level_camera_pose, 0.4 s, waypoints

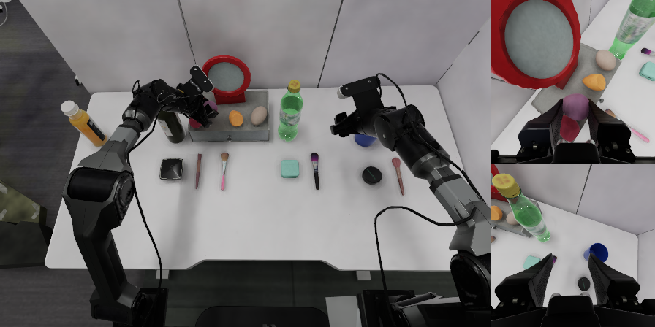R 227 636 423, -9 78 62, 96 -9 26, 62. L -138 718 522, 42 81 41, 56 12 -82, 39. Camera 854, -4 90 43, 100 5 0
R557659356491578562596491526062 L466680380542581541556512418039

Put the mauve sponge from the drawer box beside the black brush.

R557659356491578562596490525062 L464678380541582540556512418033
